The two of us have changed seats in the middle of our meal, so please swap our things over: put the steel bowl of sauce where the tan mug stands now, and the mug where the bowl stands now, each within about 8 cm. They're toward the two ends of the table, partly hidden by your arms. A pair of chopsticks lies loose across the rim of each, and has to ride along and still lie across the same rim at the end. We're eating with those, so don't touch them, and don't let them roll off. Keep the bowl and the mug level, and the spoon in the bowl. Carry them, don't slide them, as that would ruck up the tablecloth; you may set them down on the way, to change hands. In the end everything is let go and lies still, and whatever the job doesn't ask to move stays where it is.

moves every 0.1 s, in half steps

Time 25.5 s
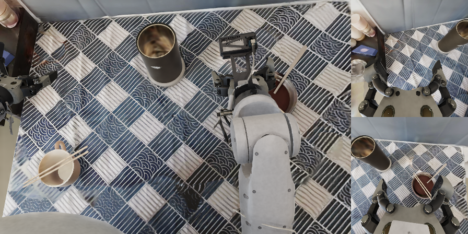C572 R515666329493560580599498511121e521662206 L394660334515556581598500481121e379658210

R508504497497500504500 L501506488496504502500
R516510496493502509500 L501510478493508505500
R539520493486506518477 L500522450483516510500
R551528490481508524477 L499532426475524513500
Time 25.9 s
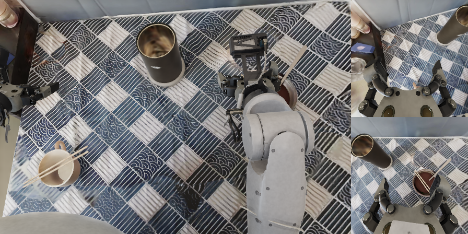C572 R519669328487565575599509509106e522662208 L395664326520564574596503472121e375657208

R573534487476512533462 L497542408470530518500
R581540484472512540474 L496546398466534520500
R593544485470512540464e564484529 L497548394464534520500e412468474
R593546483469512540476e582476527 L498548396466532520500e401460478
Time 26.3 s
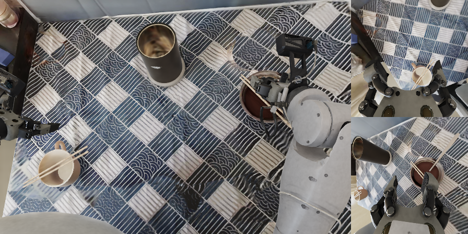C572 R533678324471573562592539498061e529660214 L395673305525582551586505449121e362652203

R600552480468512536471 L497554394466534520500
R599554482470512536482 L499556393468532518500
R583550486474510531485e567468524 L501552405472526515500e414442488
R571544488479510527493e570464516 L500550413475524513500e427446493
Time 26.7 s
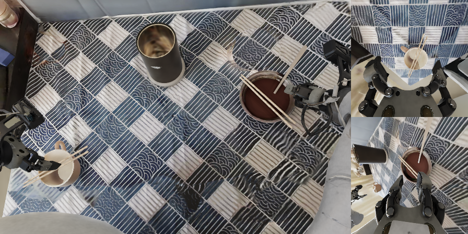C572 R549688321455574550579559482034e541655219 L395684285523594527573501432121e346643200

R553534488486506514500 L499536440483518510500
R533524492491502507500 L499522460491510505500
R512508499e524486499 L502510482496504502500e472478505
R504502500e519490494 L499504494e475480509
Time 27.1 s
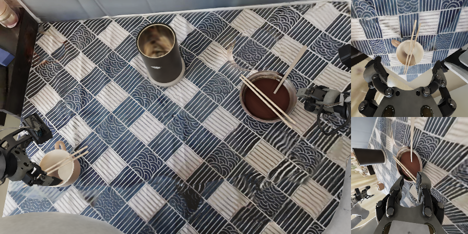C572 R555692320452574547575563478032e547651221 L395688278521596520569499428121e341638199

R504504498
R500504498
hold
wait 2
R500512500 L500514498
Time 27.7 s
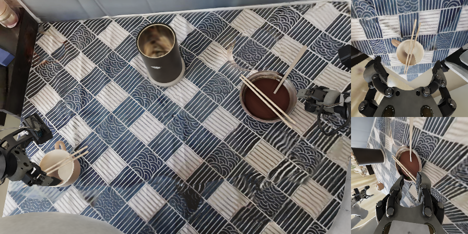C572 R555692320452574547575562478032e548651220 L395688278521596520569500427121e339637200

R502524500 L500526496
R502552498e515492490 L497560488e478478499
R498572500e515490492 L496584486e478478501
R494578499 L490588483
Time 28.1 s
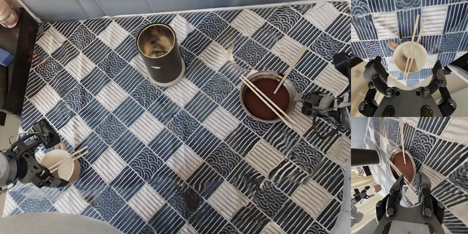C572 R555703320453574547575562478032e549650220 L394700278521595521569500427121e337635199

R483564510 L497576488
R484538514 L501550492
R487520510e507494505 L502528496
R495508507500502500467e510494499 L500510500500502500464e495498507
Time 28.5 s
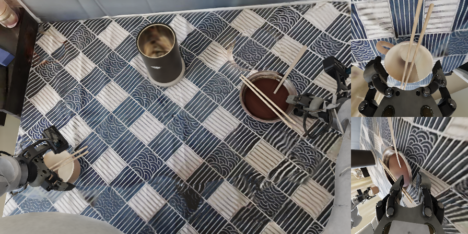C572 R553710322452574547575562477025e549650222 L394709276521596519569500427119e338636199

R500504498498500500467 L500504500500502500464e495496507
R500502498500500500481 L500502500500500500469
R500500500500500500491 L500502500500500500469
R500500500500500500491 L498502500500500500469
R500500500500500500491
R500492500 L498492500
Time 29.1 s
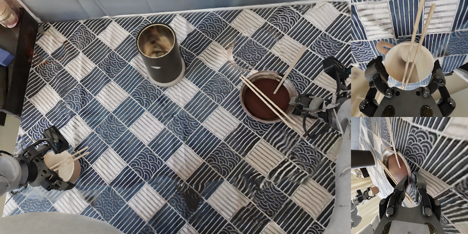C572 R553710322453575547575562477009e549650222 L394709276522596519568499427117e337635200

R500482500 L498484498
R502462500 L500464500
R502444504 L502450500
R503450506e527482487 L500456504e478480515
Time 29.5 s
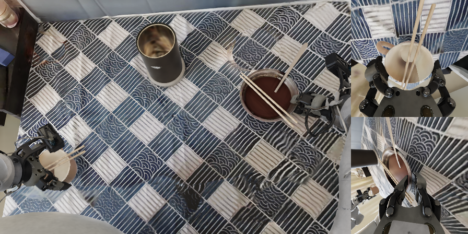C572 R552704322452575547574562476009e551649220 L394702276522596519568499427117e336634200

R503464506e529480489 L500468504e476478517
R504486500 L498484502
R502492500 L502492502
R498494502
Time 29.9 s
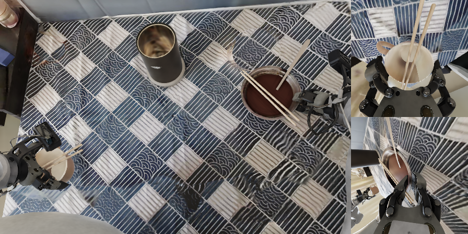C572 R553701322453575546575562477009e554647219 L394700276521596519568499427117e333631202

R498494502
R498494504
R498494504
R500496504
R500496502
hold
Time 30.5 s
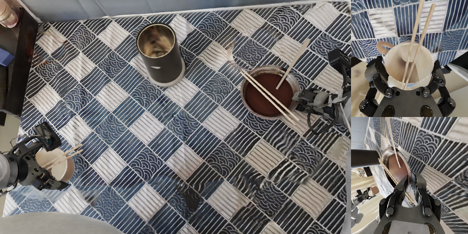C572 R553701322453575547575562477009e554647218 L394699276521596519568500427117e333631202

hold
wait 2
R493500495500498500491 L503500494500502500490
R484500488 L508500485498506500490
R464500470500494500491 L522502465498516500490
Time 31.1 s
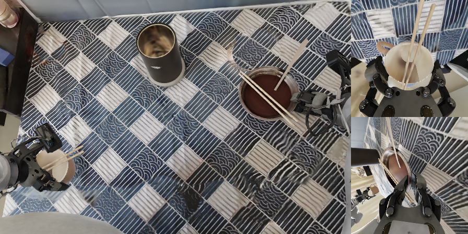C572 R551700320452575546575562478009e554647216 L396699275522596518566499425117e333630201

R446502456500490500491e506496453 L534502448500524500490e482476502
R424504439500486500491e507494437 L550502430500534500490e480476504
R410506424498482498491 L557504419498542502490
R394506422498480500492 L567502418498546500490
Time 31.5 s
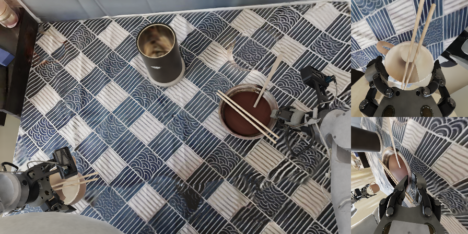C572 R535700309448575542577562486009e554647205 L405699261525596513545500411117e331628202

R391504428498480500491 L570500425498548500490
R384504437498480500491 L572500443500548498490
R376504442500478502491 L573498453500546498490
R370502455500476502492 L573498467500546498490
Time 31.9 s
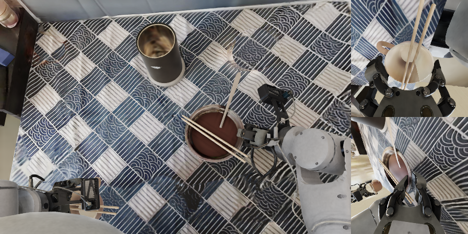C572 R512700297443575534579562497009e550648198 L419699248527596503512499401117e335634206

R369504465498476500491 L576498477500546498490e537548554
R367500484500476502491 L574500493500544498490e541548572
R365496496500476502491 L573500501500548498490
R364496512500478502491 L573500518502548500490
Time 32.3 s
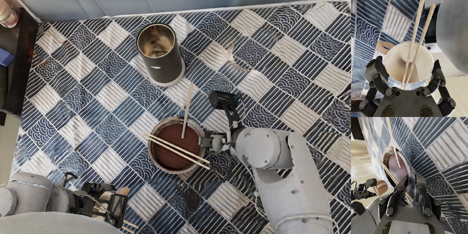C572 R487701294439575524578561508009e545652203 L432699246527596492478498402117e345643218

R364496524502476502491 L576502525502546500490e559530604
R375502537502478502491e458524590 L571504536502542498490e551510623
R380502544500480502492e453518596 L562508547502542500490
R406506541500484500492 L552510544502534502490
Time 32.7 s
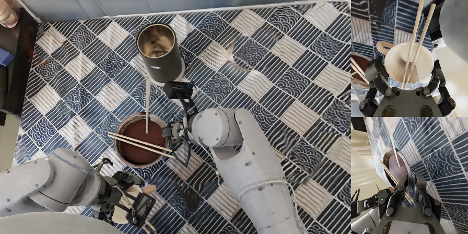C572 R463702301435575515576562519009e537657218 L445701253525596485451499413117e356647238

R422506535500486502492 L544510535502526500490e540486580
R448520522500490500492 L527524523502518500490e521484558
R463532514500494500492 L514538518502514502490
R480536504 L505540507500506502490
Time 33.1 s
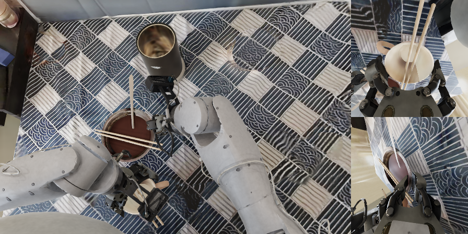C572 R454706306434575512575562524009e530658227 L450706257523596483441500420116e361645248

R490534499 L502532500
R496524498 L500524496e495482527
R498514496 L502514496e493474541
R496506498 L493508507
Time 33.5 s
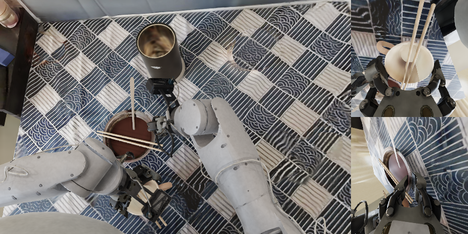C572 R454710306434575511575562524009e529658227 L451709256524595482441500420116e361643251

R496504497 L493506505
R496502497e507498505 L494506503
R498502496e507496505 L494506503
R500502498 L494506503
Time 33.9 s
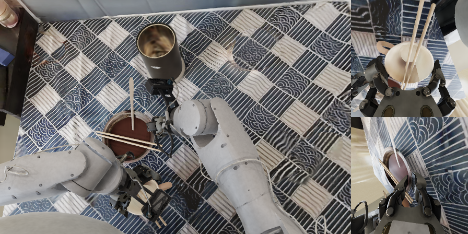C572 R453710306434574511574562524009e530658227 L451709256524595482440500420116e361643252

L494506503
L494506503
L494506503
R500502498500498500523 L491506505500502504514
R500502498500498500523 L489506505502502504505
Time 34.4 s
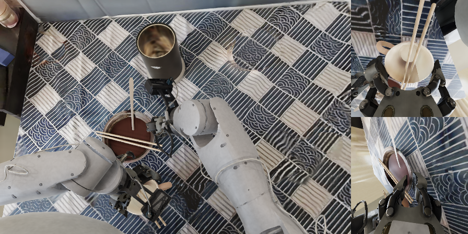C572 R453710306434574511574562525020e530658227 L451709257523596482440499420118e361642253

R506494497500500500518 L489492505
R510484497 L496474498e491464543
R518460498 L502448500e491450559
R526442497 L497430504
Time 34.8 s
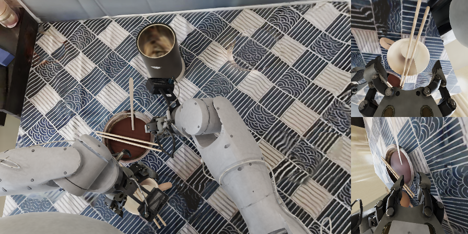C572 R456705305434575510574562524031e533657227 L450702257522596482440499420120e359636259

R520432500 L493440509500498500500
R512430499502498498500 L485456512496494500500e482456532
R514442486503490494508e540478517 L460474533490480499500e454444522
R526456479507484489508e554470518 L437484550486470500500
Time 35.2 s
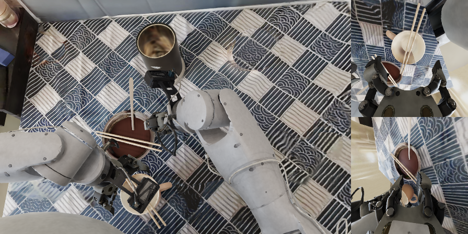C572 R459693302436576508575560528036e539654228 L445694260525595479448494415120e353628263

R547478454507474477518 L413492565482458500479
R559486439509468471514 L406492572478452499479
R558490433512464468522 L399492579476448499474
R552492431512462468515e570444514 L403492580473448497485
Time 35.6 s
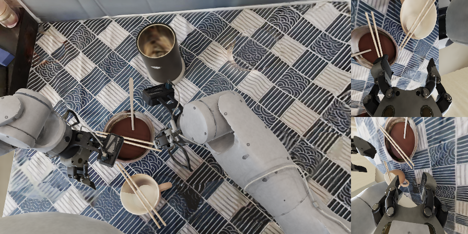C572 R469690290451587501576543548060e549648230 L428691274534590472479479405092e339619257

R526494428510462469523e552446532 L421496584473446497479
R512498430510462465516 L440500586474444499485
R477498428510460467524 L469502582471444497478
R449498429510458469516 L486504584471444497485
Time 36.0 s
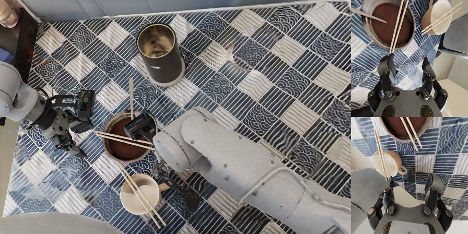C572 R468691275474597496569521569089e552640240 L418691291548583471516459410065e336616256

R427500432511458471535e453432649 L512508581471444497478
R425500442513458470527 L526510580471444497485
R430500454511462473516 L533510571473450497481
R435502459509468477500e380436611 L528510567477456497488
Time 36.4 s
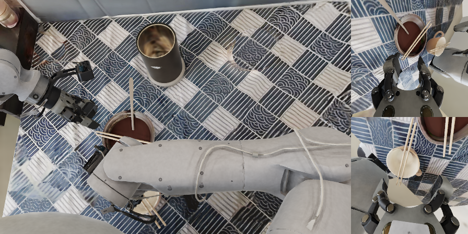C572 R454692262495600497553505585119e538628266 L423692307560576476547442433040e343619261

R455500475508478485500 L522508546484470498489
R470498485507484491500 L513506529490480499495
R485500494502494496500 L508502513496490498500
R494500499e487486512 L503500506
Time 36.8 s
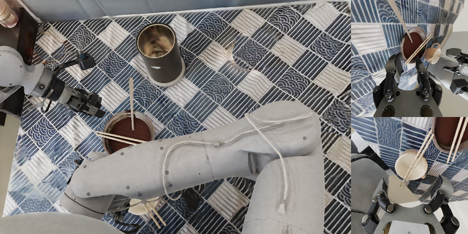C572 R449692259500600500545500589119e527623274 L426693313563575479554438443033e346621263

Re495488509
hold
hold
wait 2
R500512500 L504512498
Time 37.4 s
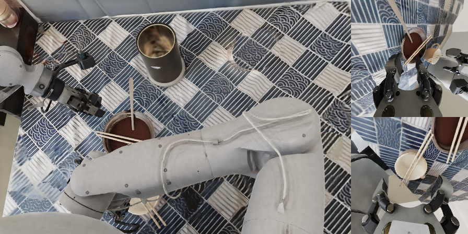C572 R449692259501600500545500589119e526622274 L426693313564574479554438443033e347621263

R502524500 L503524496
R504548498e496500502 L505552491
R506568499e492502501 L507574489498500500500
R508564501 L516574484
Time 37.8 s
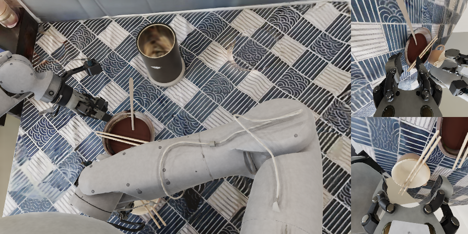C572 R449702259500600500545500589120e526623274 L428703312564574479553438443033e350625263

R506552499 L522564485
R502534496 L519538490
R502522498e491496505 L511522491
R500510498500498500464e491490507 L502510498500502500467
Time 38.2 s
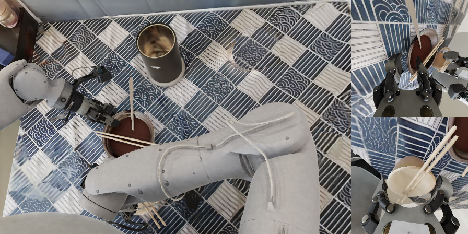C572 R449708259500600500545500589117e525625273 L431710311564574479553437443026e354628264

R502504504502498500464 L500506498500502500467
R500502500502500500471 L498504498500500500481
R500500500500500500471 L498502498500500500492
R500502500500498500471 L498502498500500502493
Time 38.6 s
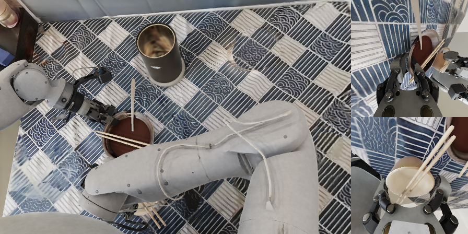C572 R449708259501600500545500589114e524624274 L431710311565573479553437443009e355629264

L498502498500500502493
R502492500 L498494498
R502484500 L498484498
R500462500 L500464500
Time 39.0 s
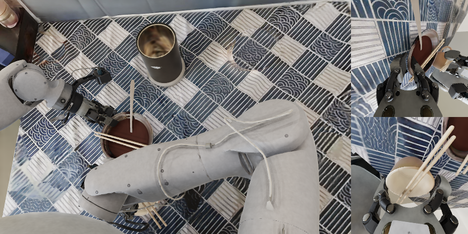C572 R450707259501600500544500590114e524623275 L430709310563574478554437443009e353628263

R496446502 L504446503
R495452505e496458521 L505448509
R497466504e494460519 L503462508
R498482504 L503478506e498502496
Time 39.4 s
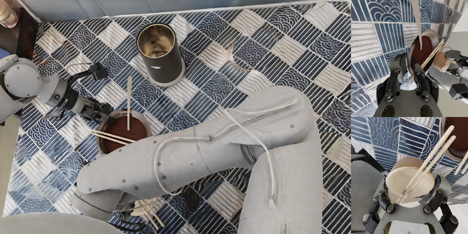C572 R450699259501600500545500589114e524617277 L430702310563574478554438443009e350626263

R498494502 L503488506e502506496
L504494503
L506496501
L504494503
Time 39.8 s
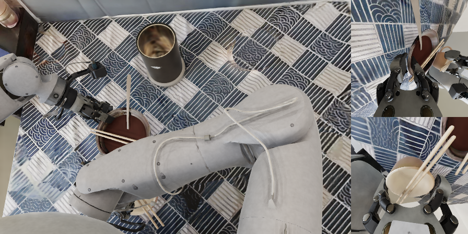C572 R450699259501600500544499590114e524616278 L430701310564574479554438443009e350626262

L504494503
L502496502
L502496502
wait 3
R507498507 L496498500
R514496512 L490498501500496498493
R534498530 L474498501500490498493
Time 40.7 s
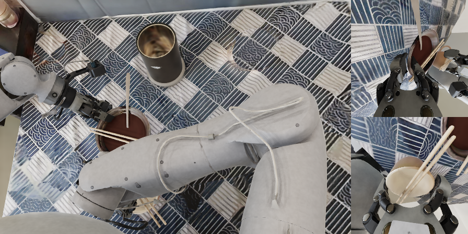C572 R452699261501600500544500590114e527615277 L430700311565573480554437444009e349626261

R549498542 L462502501500488500493
R576500561e573458487 L445506496498484502493
R591500572e582454480 L437504495498478500493
R604500582502506498490 L426504485500476500493
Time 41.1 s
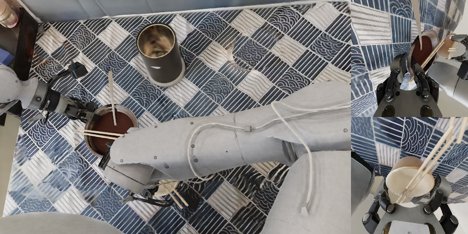C572 R466698272500600499543501590114e541608274 L419700311567573489561437452009e340623255

R607500584502506498490 L421504475500474500493
R609502586502506498490 L417504462498474500493
R609500586502506498490 L416506452498474500493
R609500586 L420506441498474502493e444462420
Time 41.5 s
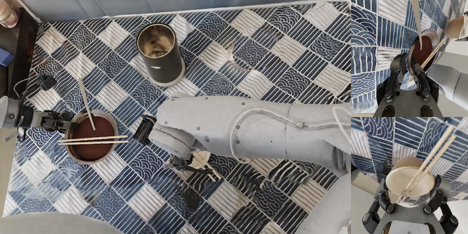C572 R486698288500600499543501590114e555602266 L403700305568573502569437464009e328617242

R609500588 L424506435498476502493e450454421
R611500586 L431506430498478500493
R611500586 L433508425498480500493
R609502586e523504475 L443510426498482500493
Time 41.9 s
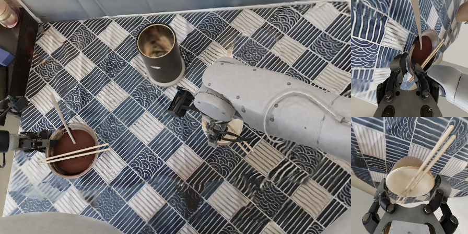C572 R506698304500600499543501590114e561599261 L389700293567573514574437476009e320606229

R609504586e516510482 L449514429496484500493
R602506579 L463514440496490500493
R598508575 L468514451496492502493
R582508563 L480520466498494500493
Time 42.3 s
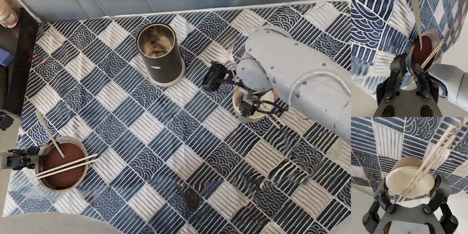C572 R526699319500600500544500590114e562600259 L382703284565573519576437483009e317599224

R564510551 L485530472
R540524533 L490536481498498500493
R527536523 L495536489
R513540509 L499526494
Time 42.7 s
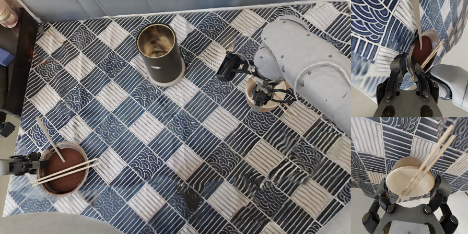C572 R533704326500600501545500589114e560603261 L380708282565574519576437484009e318601224

R506536501 L499518494
R504524498e494520501 L499512494
R504514498e498516498 L499510494
R502506502 L499506494
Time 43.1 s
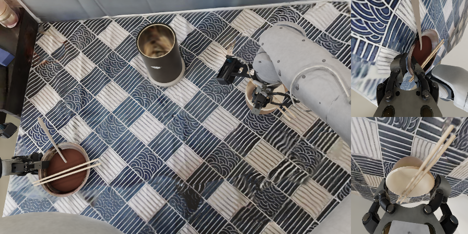C572 R533708325500600500545500589114e559606262 L380710282565573520576437484009e318603224

R504504502 L499504494
R504502502 L499504494
R504502502 L499504494
R504502502 L499504494
R504502500 L499504494
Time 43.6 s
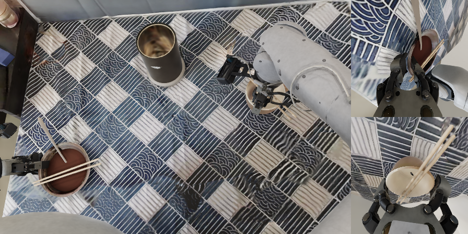C572 R533708326500600500545500589114e558606262 L381710282565573520576437484009e318603224

L499504494
L499504494
L499504494
R504502500500500498514 L499502494500500502525
R504502500500500498507 L499502492500500502525
R504486500500500498506 L491486493500500500519
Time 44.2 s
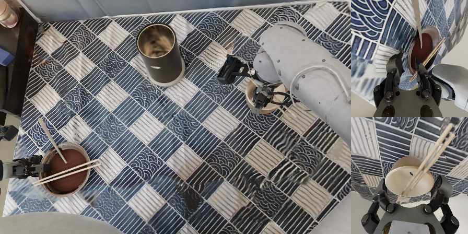C572 R534708326501600500545499589119e559605262 L381711280565574519576437484030e318602224

R502470498 L482472500
R500434496 L477442497
R499408492 L481418490
R499396488 L486406486
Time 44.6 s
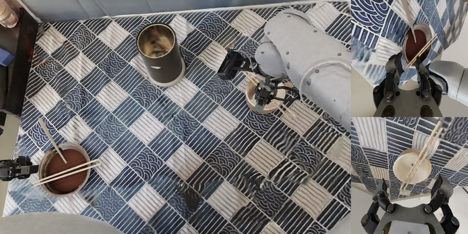C572 R534695323502600499545500589120e563600259 L377699277565574519576437484032e316590221

R498398482 L496404482
R498424484 L501426488
R499448490e517486478 L500448496
R501474494 L500472504
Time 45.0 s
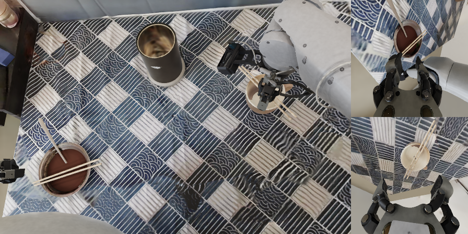C572 R534682321502600500545499589120e567595254 L376687274565574518576437484032e317577219

R498490498 L501486508
L503492510
L501492510
L501494510
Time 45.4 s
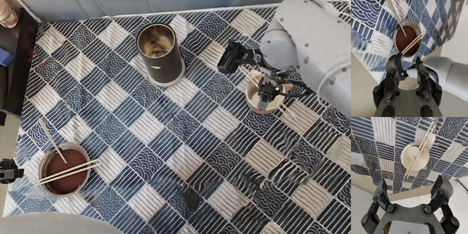C572 R533681321502600500545499589120e568595253 L376686274565574518576437484032e317577218

L501494510
L501496506
L498496504
hold
